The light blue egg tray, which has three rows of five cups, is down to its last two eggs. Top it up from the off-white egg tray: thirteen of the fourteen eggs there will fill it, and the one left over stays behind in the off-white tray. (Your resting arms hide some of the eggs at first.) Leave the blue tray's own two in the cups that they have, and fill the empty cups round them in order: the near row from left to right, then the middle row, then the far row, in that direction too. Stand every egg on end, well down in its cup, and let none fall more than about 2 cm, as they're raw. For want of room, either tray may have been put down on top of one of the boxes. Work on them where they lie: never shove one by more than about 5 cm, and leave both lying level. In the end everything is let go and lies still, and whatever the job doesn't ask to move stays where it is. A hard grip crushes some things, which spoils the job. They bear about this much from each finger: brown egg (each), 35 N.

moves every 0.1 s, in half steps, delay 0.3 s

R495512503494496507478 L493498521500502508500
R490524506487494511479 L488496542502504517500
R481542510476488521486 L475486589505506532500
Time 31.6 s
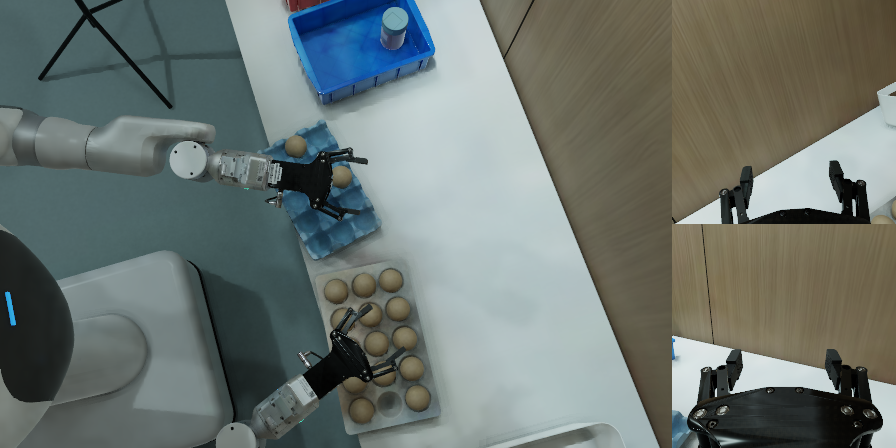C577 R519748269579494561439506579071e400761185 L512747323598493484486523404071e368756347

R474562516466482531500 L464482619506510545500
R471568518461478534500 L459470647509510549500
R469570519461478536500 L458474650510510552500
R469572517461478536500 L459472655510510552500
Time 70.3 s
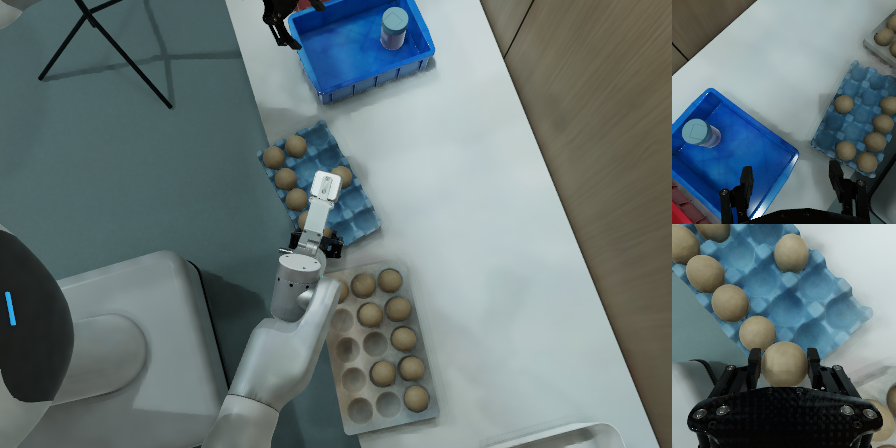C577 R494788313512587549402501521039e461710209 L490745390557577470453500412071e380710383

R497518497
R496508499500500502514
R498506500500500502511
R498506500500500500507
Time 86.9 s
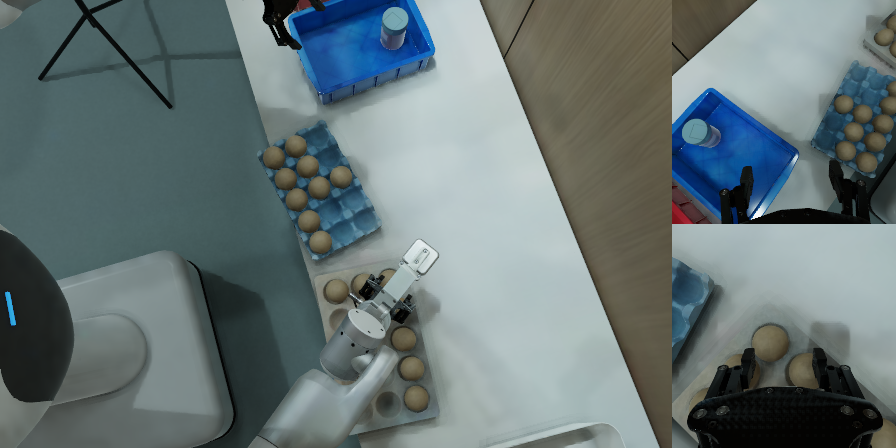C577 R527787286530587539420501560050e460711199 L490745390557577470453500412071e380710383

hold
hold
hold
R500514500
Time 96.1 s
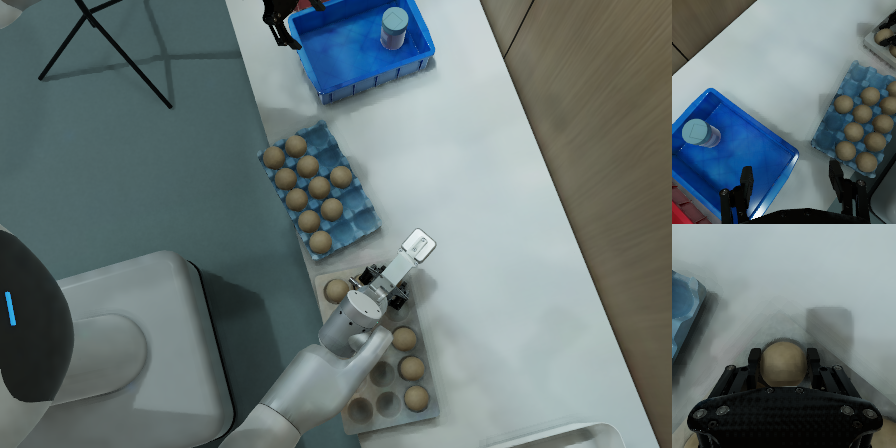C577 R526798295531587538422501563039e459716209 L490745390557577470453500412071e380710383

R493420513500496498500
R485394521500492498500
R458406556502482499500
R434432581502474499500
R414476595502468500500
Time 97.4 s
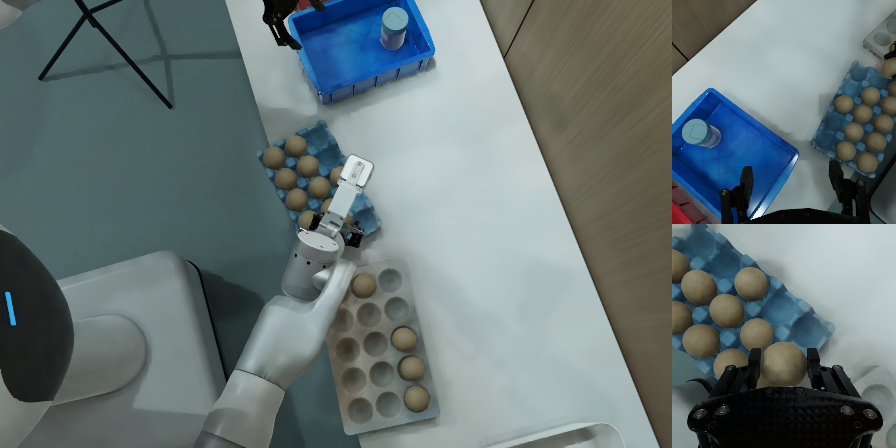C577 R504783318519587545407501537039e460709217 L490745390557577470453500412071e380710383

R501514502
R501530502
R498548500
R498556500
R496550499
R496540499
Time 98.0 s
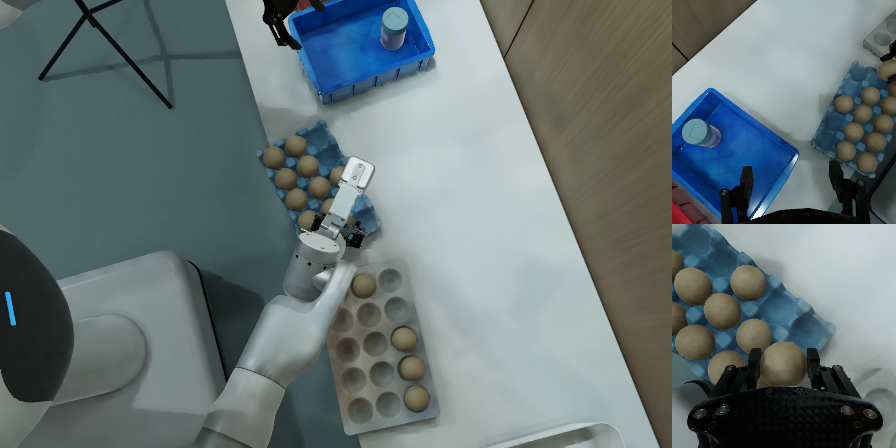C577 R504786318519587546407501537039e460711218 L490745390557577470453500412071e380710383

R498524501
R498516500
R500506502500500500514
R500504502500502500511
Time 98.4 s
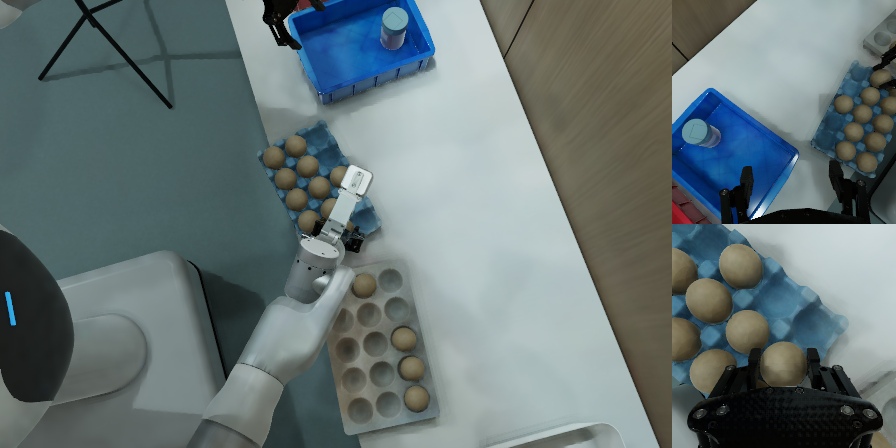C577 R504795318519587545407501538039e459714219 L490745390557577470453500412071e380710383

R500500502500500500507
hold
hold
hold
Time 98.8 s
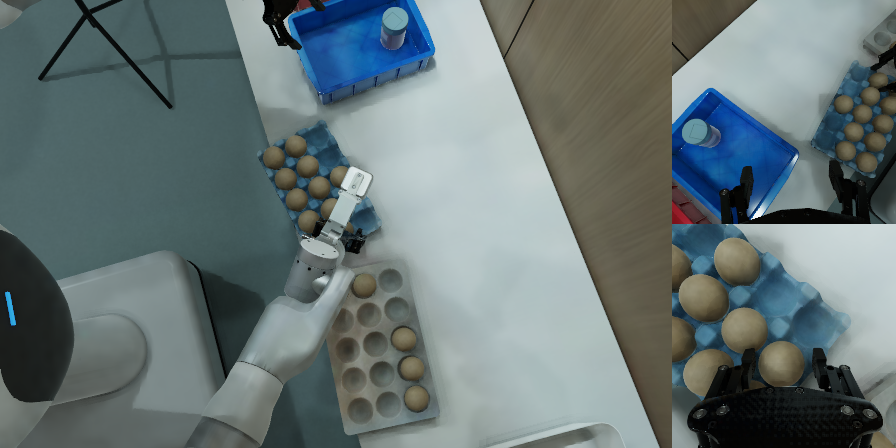C577 R504797318519587545407501538049e458715220 L490745390557577470453500412071e380710383

R500480498 L502508482500500502478
R501460496 L505514462501500502478
R513438464502504499500 L509530420501502502485
R522426431504506499500 L511544392501502504500
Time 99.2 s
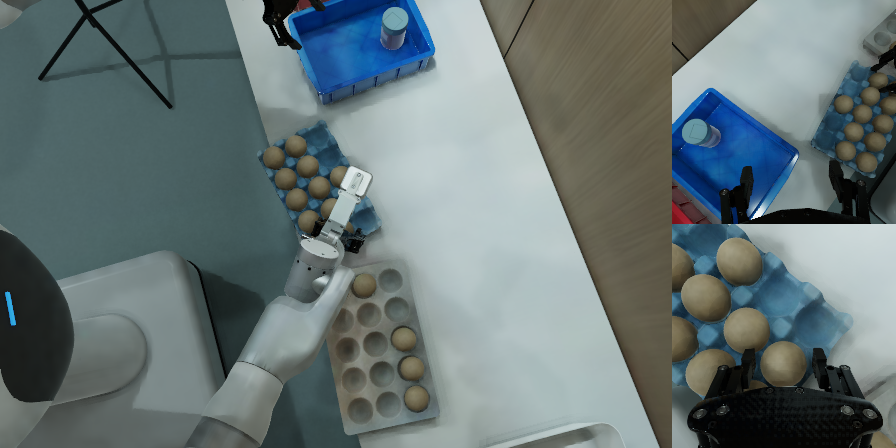C577 R504796318519587545407501538049e458715219 L490745389557577470453500412068e380710383

R537424398504510499500 L513556369503504507500e508536485
R538424382505510497500 L514556364503502505500e518540477
R541428370505512497500 L512558361503504507500
R541432370504512499500 L513558357501504506500
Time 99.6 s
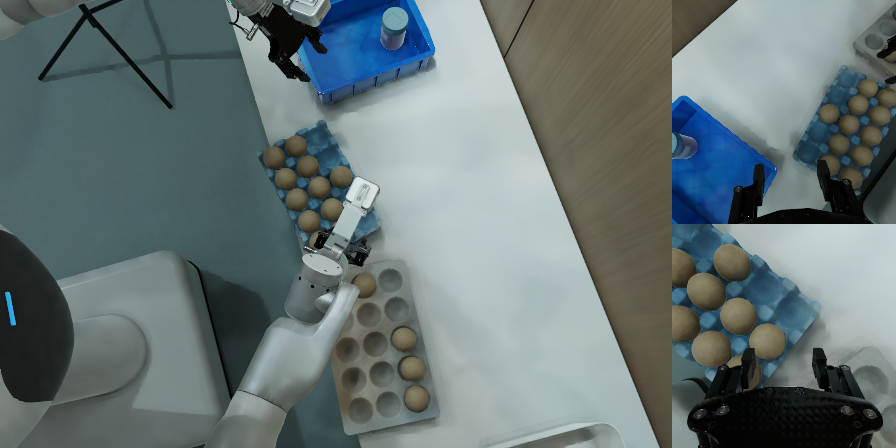C577 R507784308521586546409501541049e460710207 L493752373555579472454500411050e380716381

R542436368504512499500 L515556358503502505500
R544440365505512497500 L513556357501502506500
R542448368505510497500 L515556358501504506500
R540454374505510497500 L514556364503504505500
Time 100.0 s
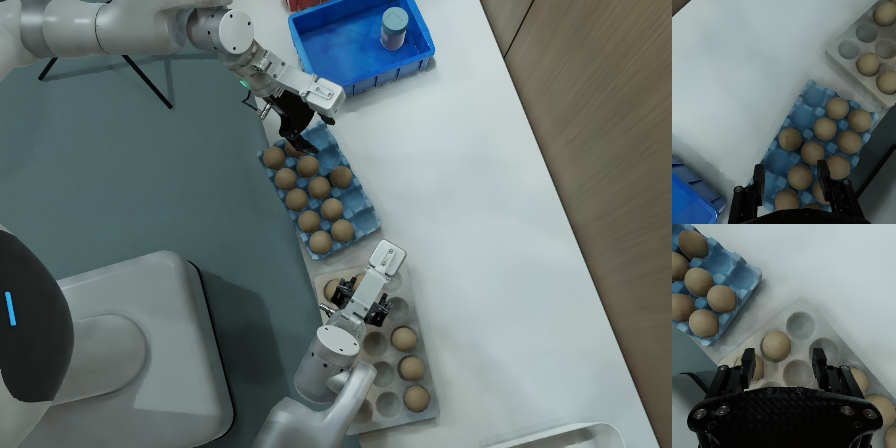C577 R515771283525585547412500548049e458704184 L496764346551582474454501411050e386725374

R530474406502510499500 L515556368505502505500
R521490437502508499500 L513558365504502507500e558518438
R506500473 L514558372503502507500
R501500488 L512556380501502504500
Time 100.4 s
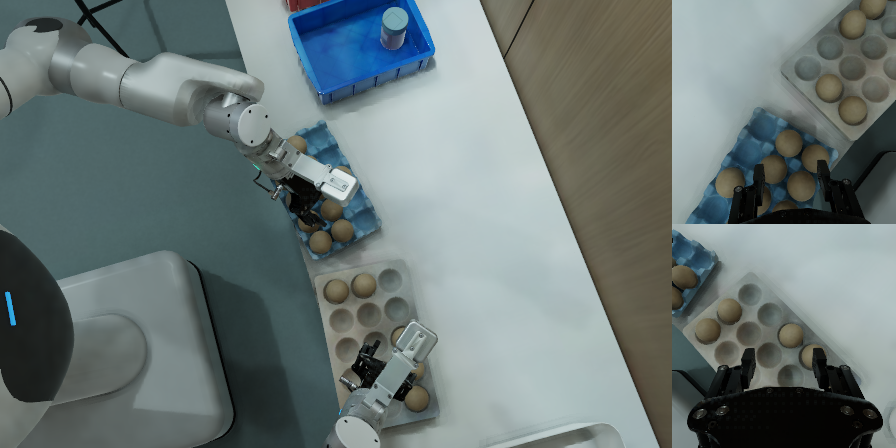C577 R523761257530583547416500554049e451698167 L499775318548584475453500412050e395731364

L507548411
L502538441501502504500e523498471
L503520480e516488494
L503502497
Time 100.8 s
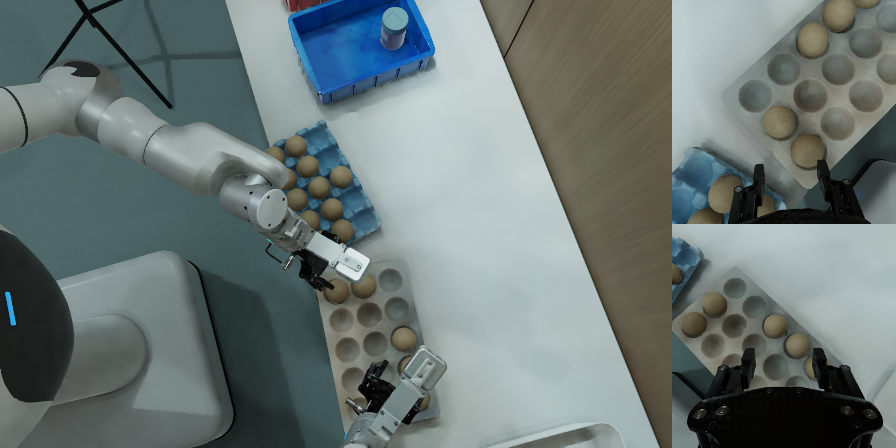C577 R525760251532582547417500556049e449697164 L502787294545586476453500412050e405735351

hold
hold
hold
L504514501
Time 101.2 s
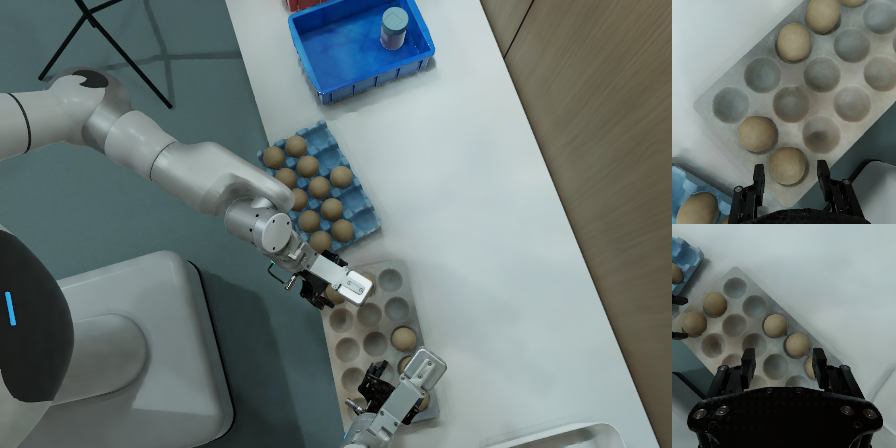C577 R525760251532582547417500556049e448697164 L502790289543587477452500412050e407735347

L506528501
L503536503
L502536500500500498500e504488509
L500526500e505486512
L502518511
L503508507
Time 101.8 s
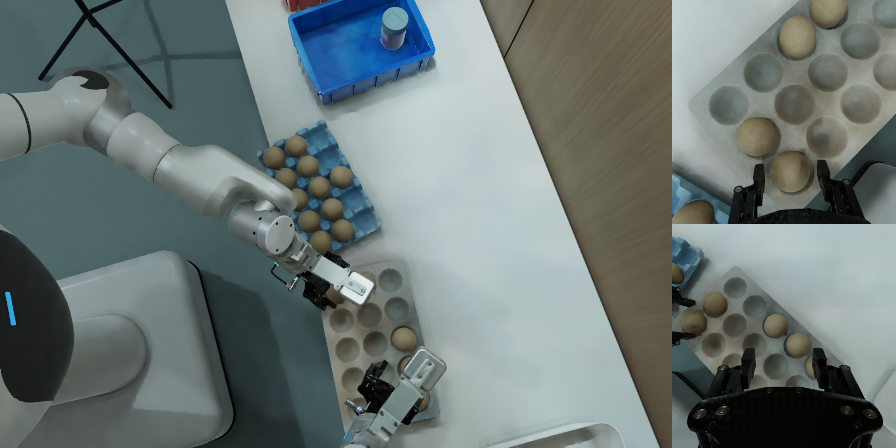C577 R525760251532582547417500556049e448697163 L503796289544587476452500412050e408735347

L499504504
L500502502500500500492
L500502502500500500492e508482510
L500502502500500500486e508482510
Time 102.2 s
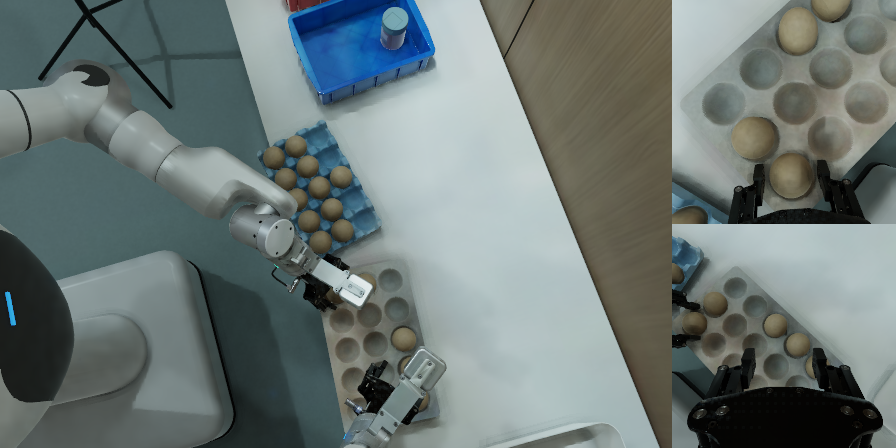C577 R525760251532582547417500556049e448697163 L503799289544587477453501412050e408733348

L504500511502500500490
L501502504500500502494
L500502500500500500494
L498502500500500500494
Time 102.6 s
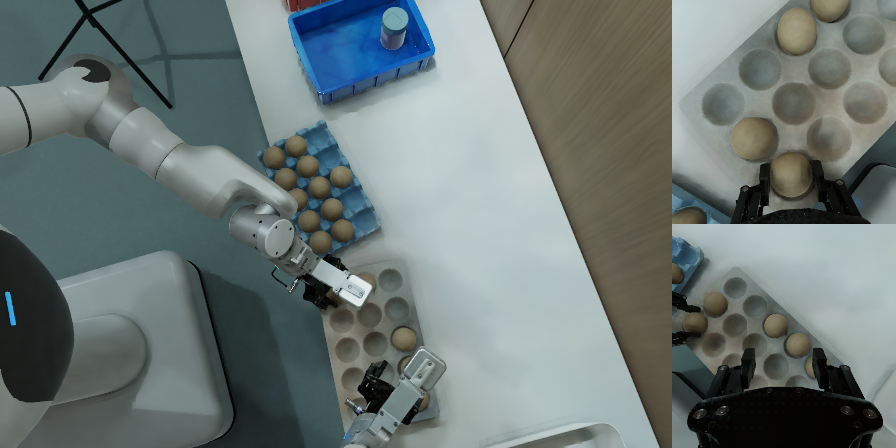C577 R525760251532582547417500556049e448697163 L503799289544587477452501412039e409732349

L498502500498500500504
hold
hold
hold
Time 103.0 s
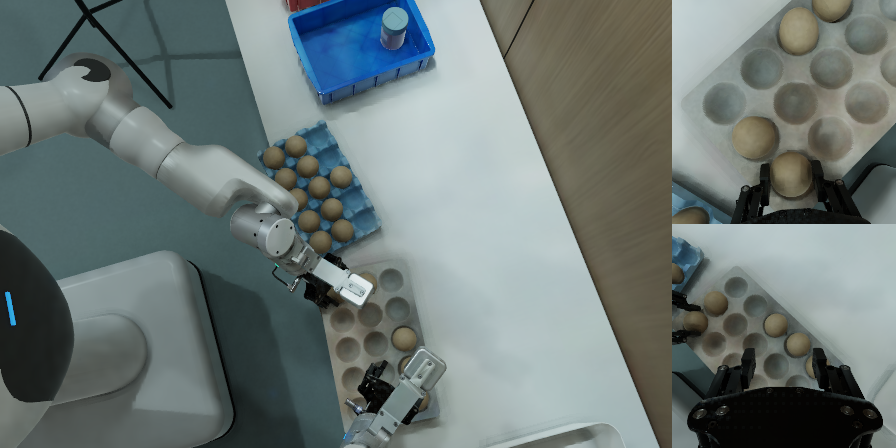C577 R525760251532582547417500556049e448697163 L504799289545586477452501412038e409732349

hold
L498480500
L498460500
L506412510500498498500
L505380522
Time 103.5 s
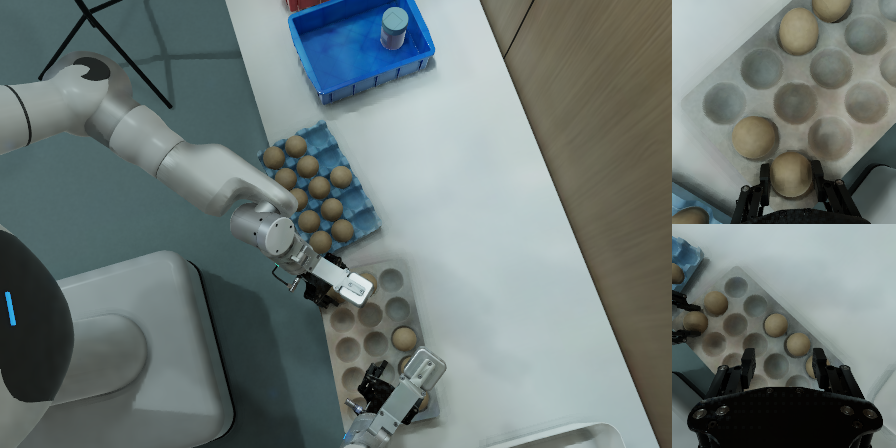C577 R525760251532582547417500556049e448697163 L503799289544587476452500412038e409731350

L506380563499492496500e493452556
L499398600499488496500e478444575
L496434639503484495500
L489460641501484496500
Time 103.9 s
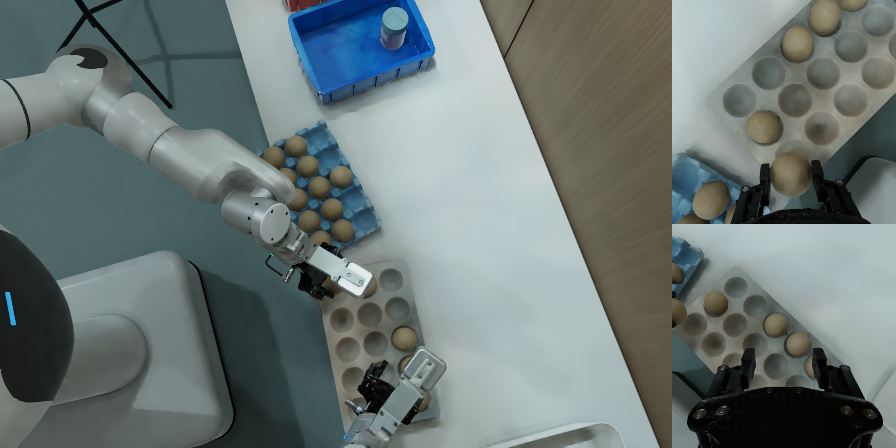C577 R525760251532582547417500556049e448697163 L501782293543587477453499412038e408728354

L484490644500484498500e440452572
L488502647500482498500e441446566
L485514651502482499500
L487524649502484499500
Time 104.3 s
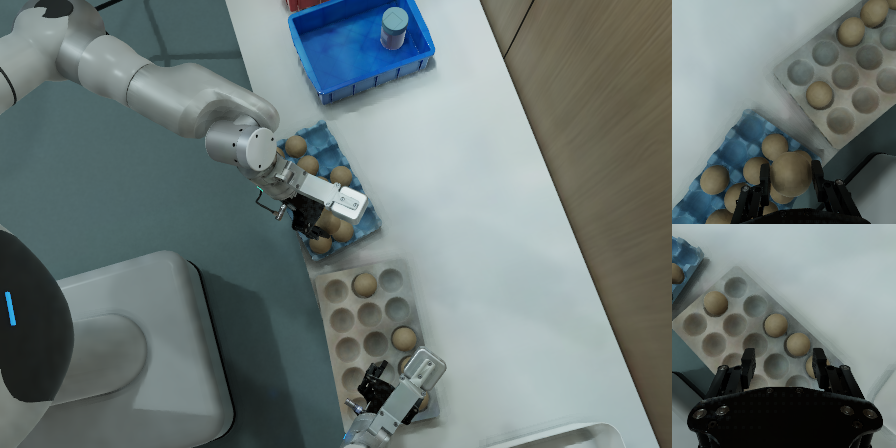C577 R525760251532582547417500556049e448697163 L499772318546587481462500407038e400719369

L486534636500484500500
L486538628502484499500
L489536588502490499500
L493532556500494500500
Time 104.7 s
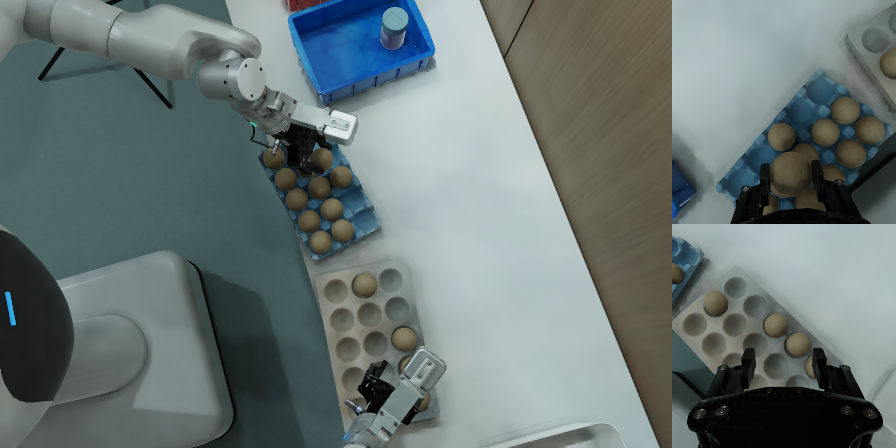C577 R525760251532582547417500556049e448697163 L495776348548587486473500404038e389712379

L501514521
L502502511
L504496499
L504496499
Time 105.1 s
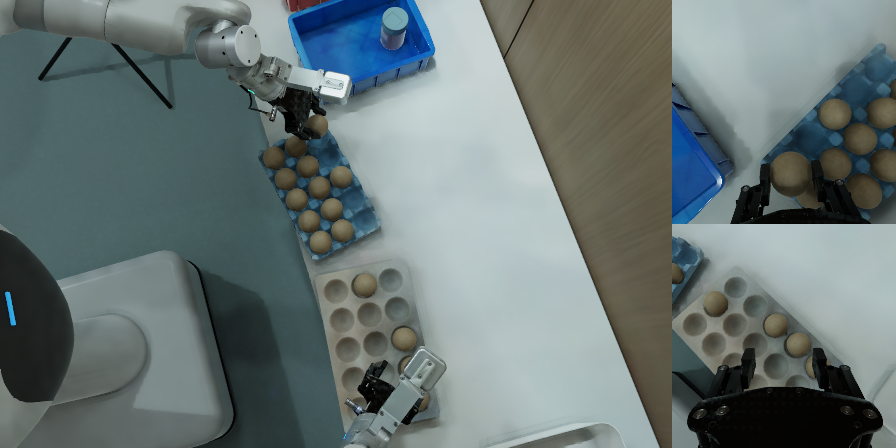C577 R525760251532582547417500556049e448697163 L493783364548587490479500402038e384711381

L504496499e501490502
L504496499e501490502
L503494503
L502496500
hold
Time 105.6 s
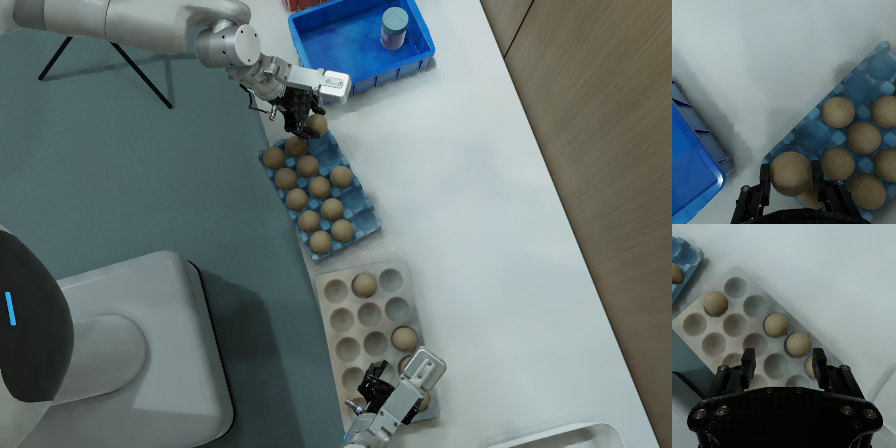C577 R525760251532582547417500556049e448697163 L493784364548587490480500402038e384710382

hold
hold
hold
hold
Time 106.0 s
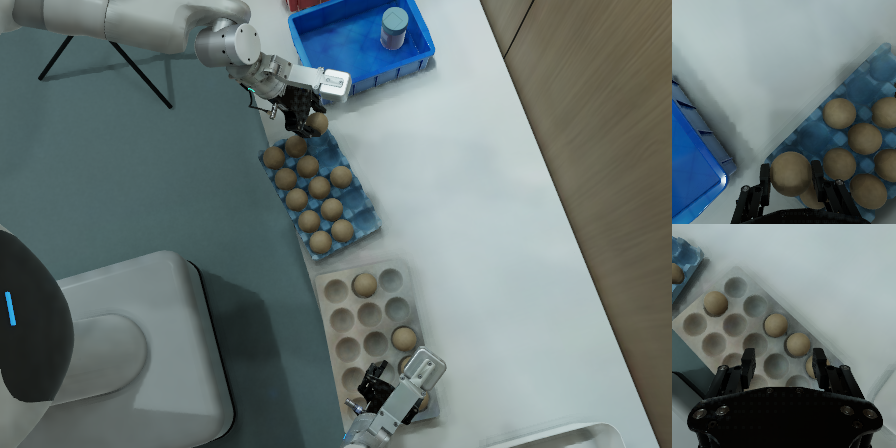C577 R525760251532582547417500556049e448697163 L493783364549587490480500402038e384710382

hold
L500516500
L500532500
L496552499
L497558495
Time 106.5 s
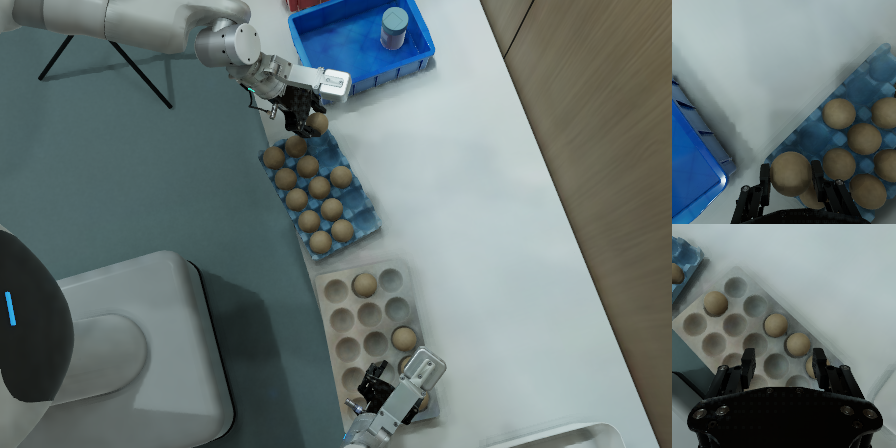C577 R525760251532582547417500556049e448697163 L494783364549586490480500402038e384710382

L495554495
L497544495
L499528496
L497518495
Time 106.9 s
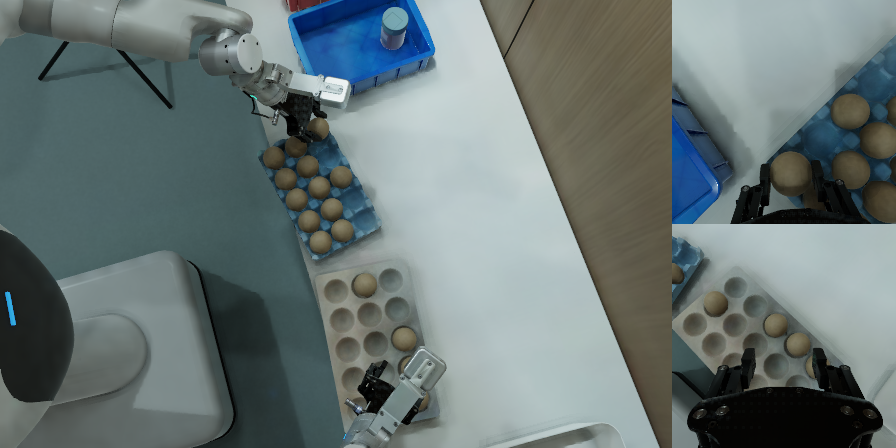C577 R525760251532582547417500556049e448697163 L494792365550586490480501402038e385712380

L499508496500500500514
L499506498500500500511
L501504496500500500508
L499504496
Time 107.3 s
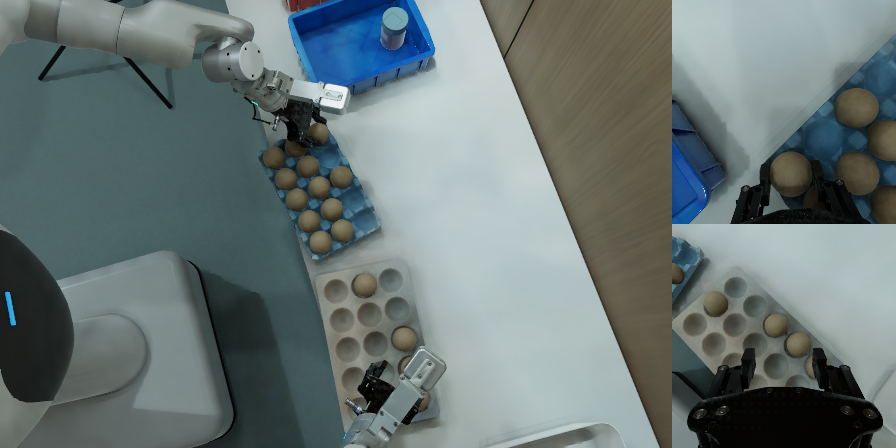C577 R525760251532582547417500556049e448697163 L493797365549586490480501402040e386714380

L499502496
L499502496
hold
hold
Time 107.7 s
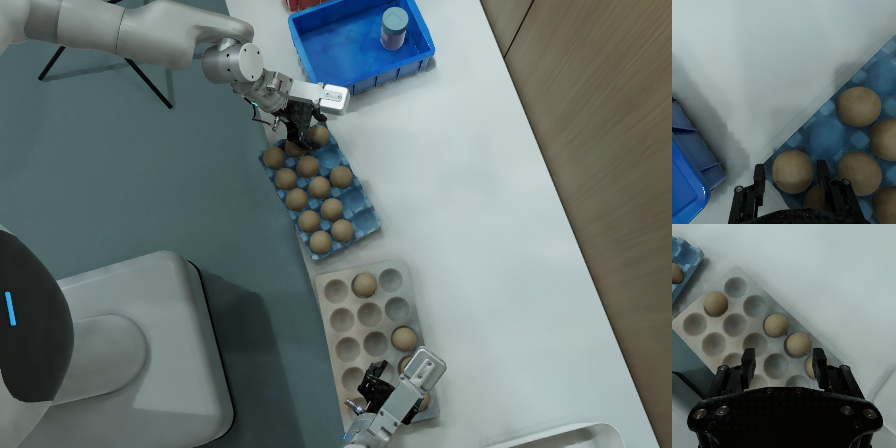C577 R525760251532582547417500556049e448697163 L493798364549586491480501402049e386714380

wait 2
L500482498
L500464498
L511444478500504498500
L519436453500506498500
L533444411499510496500
L542458385497514493500
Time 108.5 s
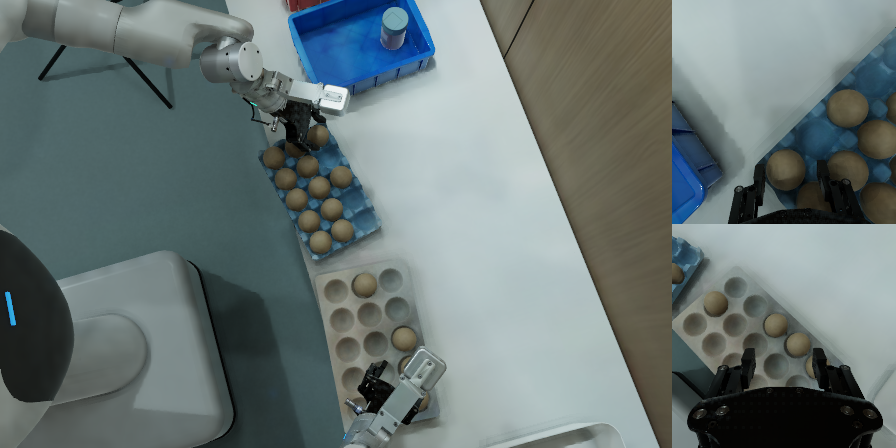C577 R525760251532582547417500556049e448697163 L493793362549587490479500402049e386714380

L542474368497516495500
L541482370499516496500
L542490368497516495500
L541496372497514495500
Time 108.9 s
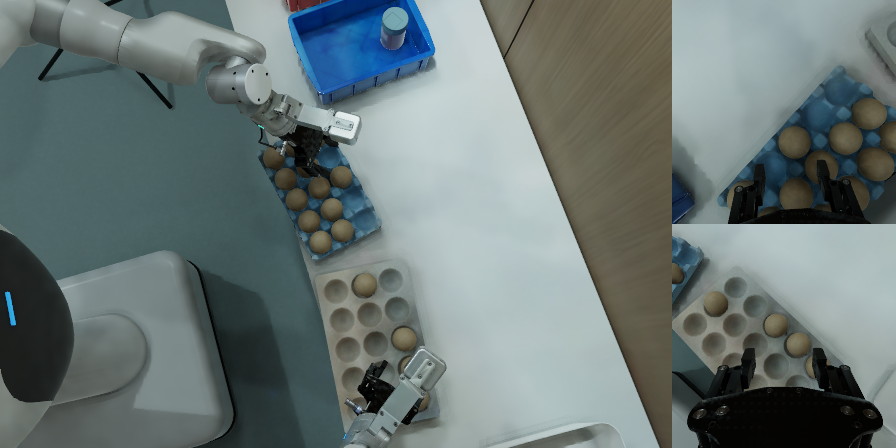C577 R525760251532582547417500556049e448697163 L499784344550586486473500404049e392714377

L540506374499514496500
L541512370499516496500
L538520384499514496500
L534524393499512496500
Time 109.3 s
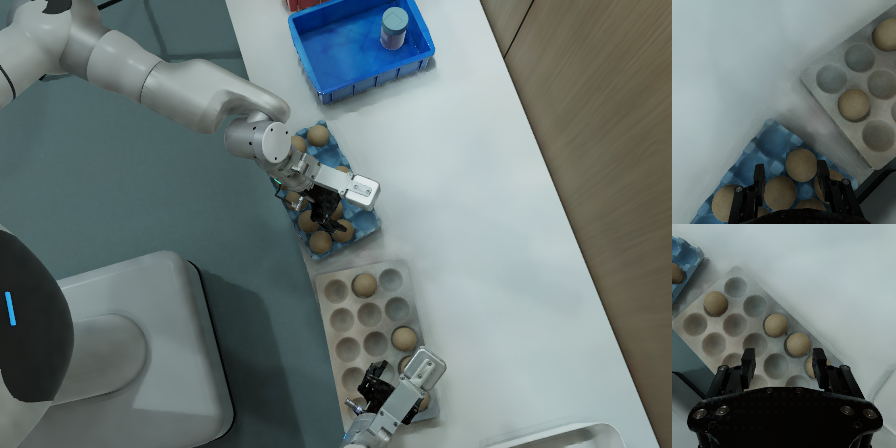C577 R525760251532582547417500556049e448697163 L508783318551584479463500407049e404717367

L521530431499508498500
L510530457
L504522491
L501508496
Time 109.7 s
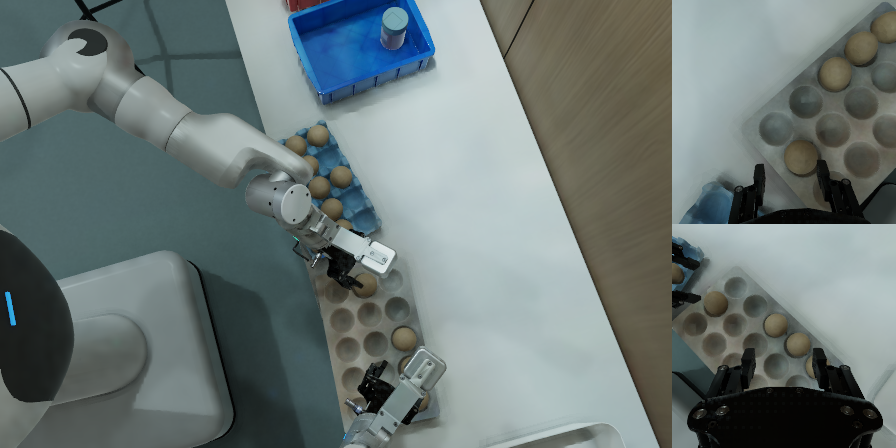C577 R525760251532582547417500556049e448697163 L515787295551582474454500411049e414720354

hold
hold
hold
hold
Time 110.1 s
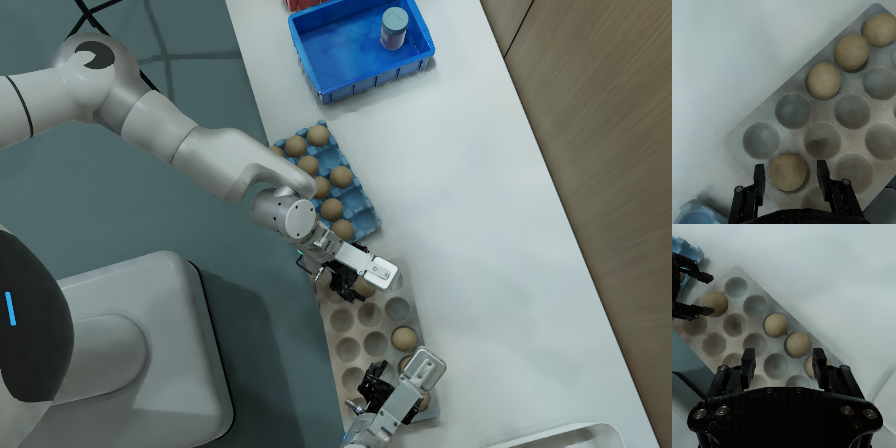C577 R525760251532582547417500556049e448697163 L516790292551582473454500411049e416721350

L502514500502502500500
L501530502
L500536502
L498538501
L496528499
L496520501
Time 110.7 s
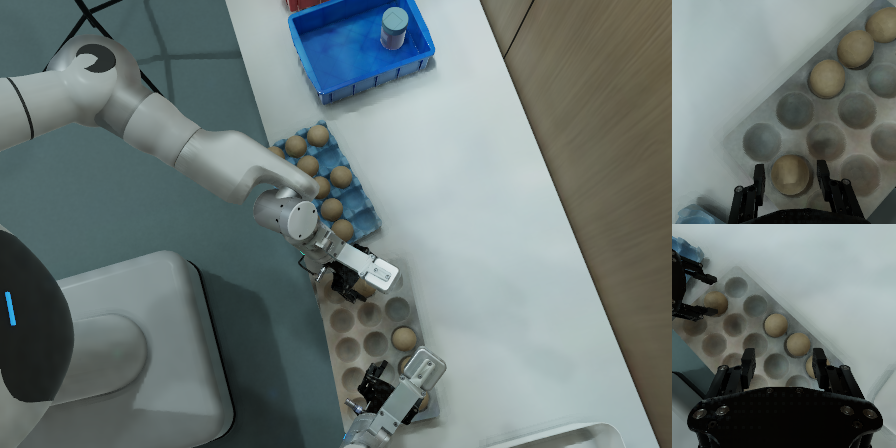C577 R525760251532582547417500556049e448697163 L516793292551582473453501412049e416722349

L498510500
L498506500
L500504500500500500492
L500504502500500500492
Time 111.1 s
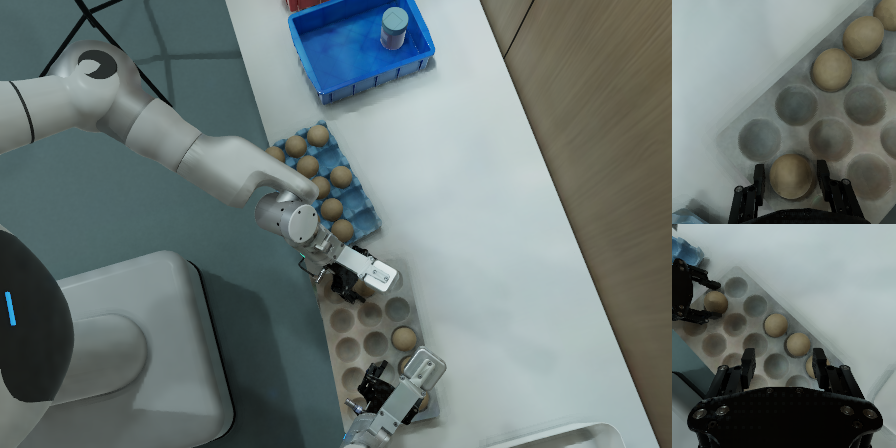C577 R525760251532582547417500556049e448697163 L516798292551582473453501412049e416723348

L498502500500500500486
L500502500500500500490
L500500502500500500494
L500500502500500500494
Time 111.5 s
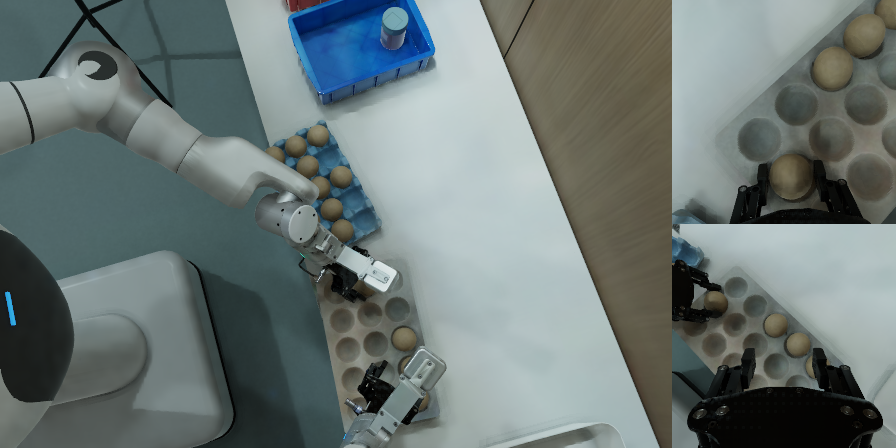C577 R525760251532582547417500556049e448697163 L516799292550582473453500412041e416723348

L500480502500500500494
L500458502500500500504
L502416517
L499390531499498498500
L490400576499492496500
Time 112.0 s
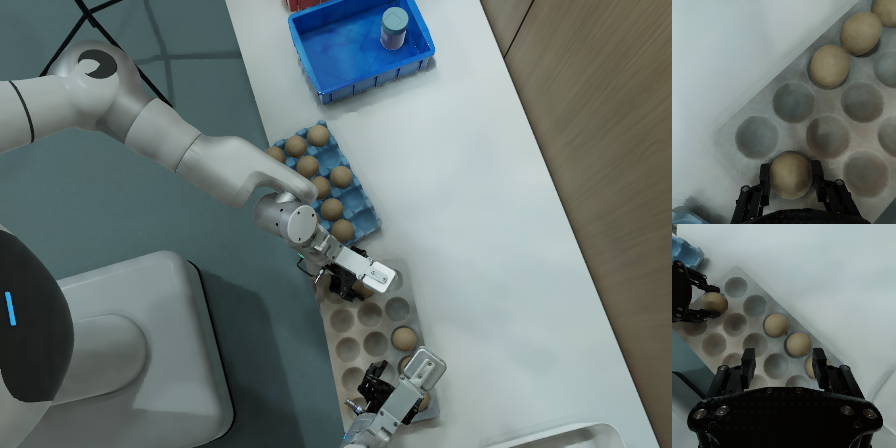C577 R525760251532582547417500556049e448697163 L515797292550583473452500412039e415723349

L476422609500488498500
L469458641502486500500
L468476643500486498500
L465500646500486498500
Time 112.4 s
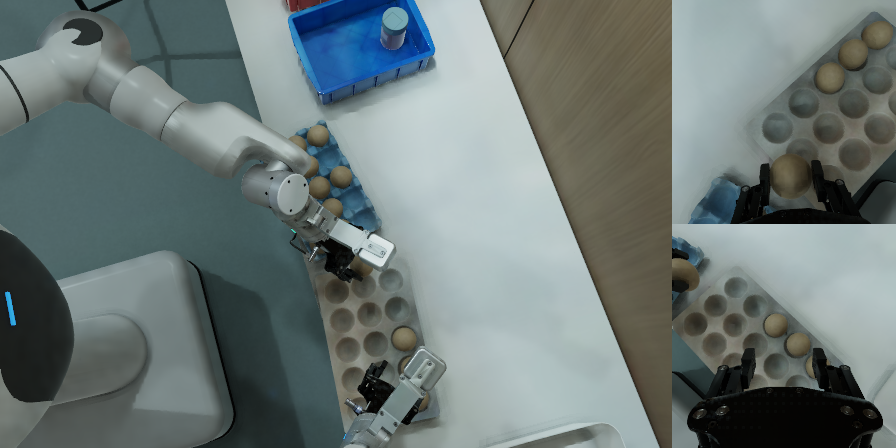C577 R525760251532582547417500556049e448697163 L513779302551582474455500411039e411717359

L464512644500486498500
L463526637500486500500
L466534628500488502500
L474534591501492502500
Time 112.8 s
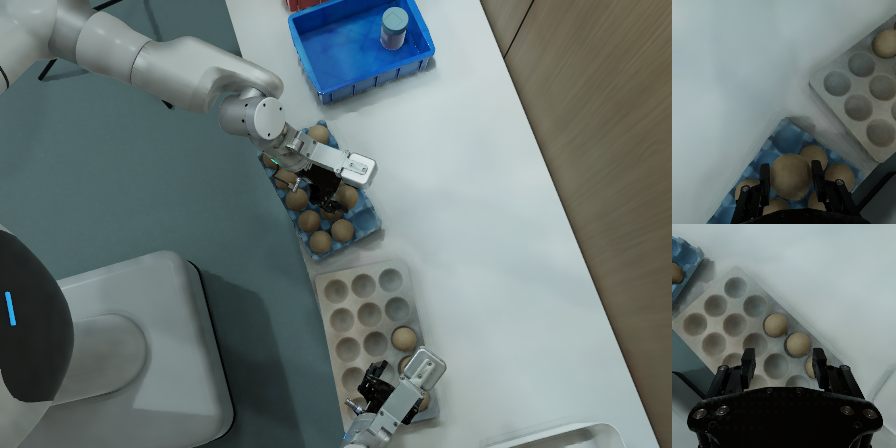C577 R525760251532582547417500556049e448697163 L506776330554582479464500407039e398713373

L484530558502494500500
L493516523
L495506511
hold
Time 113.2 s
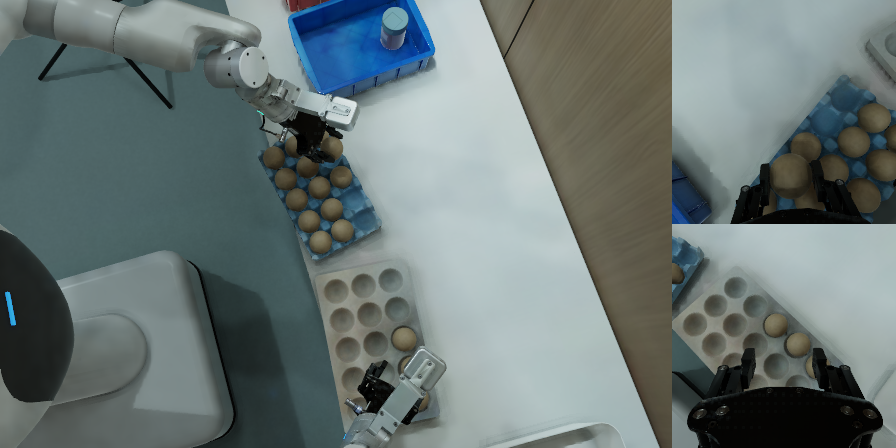C577 R525760251532582547417500556049e448697163 L500782352555582483470501405039e388711380

hold
L500514500
L500532500
L496550499
L497556495
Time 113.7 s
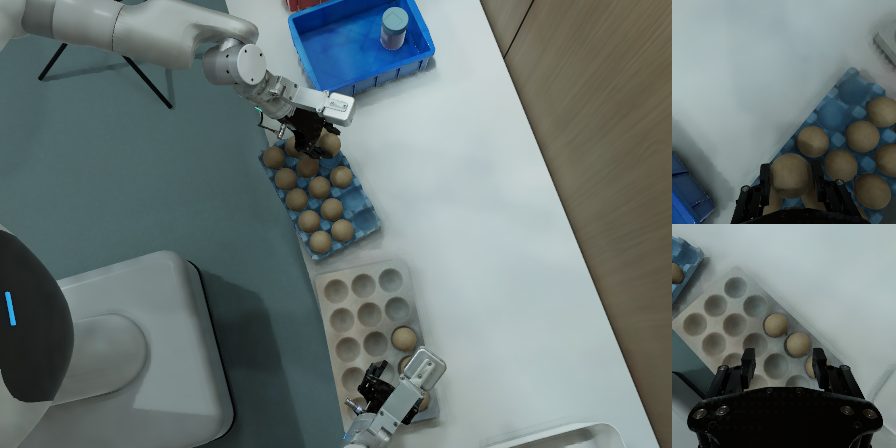C577 R525760251532582547417500556049e448697163 L500783354555582484471501404039e387712380

L499550498
L499540496
L500524498
L499516496
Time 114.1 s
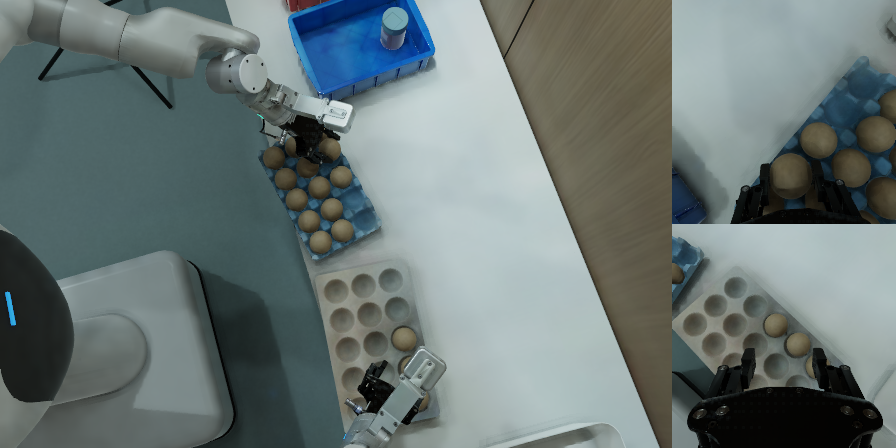C577 R525760251532582547417500556049e448697163 L499793354555582484471501404039e388714378

L500508498500500500514
L500504498500500500511
L502500499500500500508
hold
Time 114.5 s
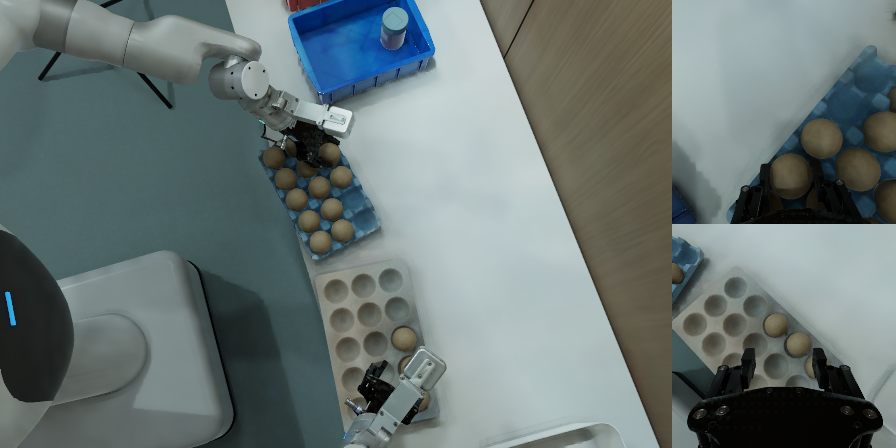C577 R525760251532582547417500556049e448697163 L499797354555582484471501404040e389716377

hold
hold
hold
R505516512 L500484500
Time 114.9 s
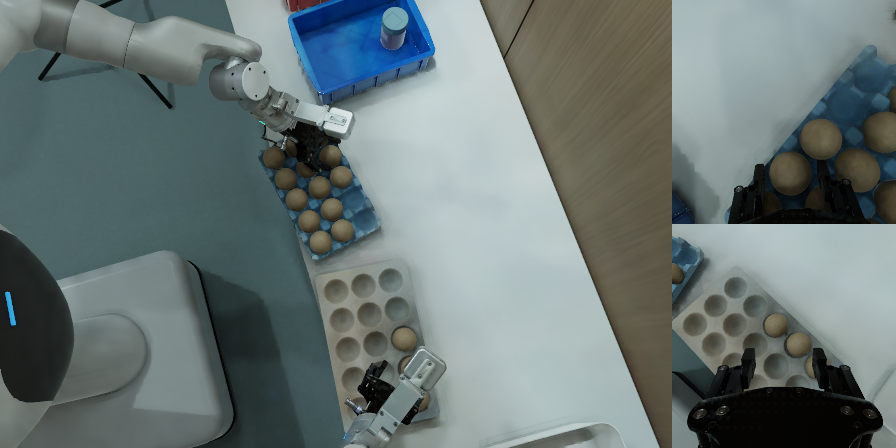C577 R525760251532582547417500556049e449697164 L499798354555582484471501404049e389716377

R509532523 L500466500
R514568544 L488434507
R521592560 L474414512
R517606566498498501500 L460394519
R518606562 L450384519
R513584542 L449386523
